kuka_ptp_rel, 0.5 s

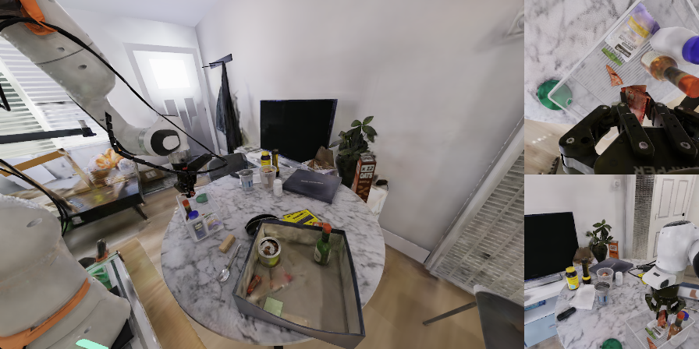R joints 25 3 5 -146 5 149 -94, 385 234 173, -4 3 -100, -87 -50 2, 27. Camera 156 -430 567, 66 59 -47, 63 -77 -8

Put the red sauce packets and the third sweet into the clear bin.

PTP_REL {A1 -0.83, A2 10.64, A3 1.39, A4 2.25, A5 -1.00, A6 8.24, A7 -1.96}
GRIP(0.0)
